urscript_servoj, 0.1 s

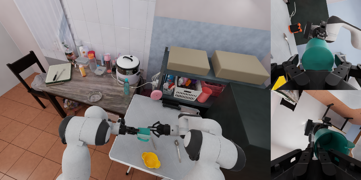R joints -30 19 16 -137 73 91 -48, 436 -106 255, 0 100 -6, -88 -3 -47, 6. L joints -14 22 11 -140 -92 85 38, 408 -26 234, -5 -100 2, -20 3 98, 85. Camera -47 -11 1188, 69 4 -72, 10 -99 3
servoj([-0.5278, 0.3328, 0.2712, -2.3893, 1.2676, 1.5846, -0.8369]) # right
rq_move(237) # right
servoj([-0.2497, 0.3874, 0.1968, -2.4407, -1.6141, 1.4829, 0.6699]) # left
rq_move(0) # left

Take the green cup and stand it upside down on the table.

rq_move(254) # right
servoj([-0.2530, 0.3859, 0.1880, -2.4402, -1.6270, 1.4885, 0.6606]) # left
rq_move(120) # left
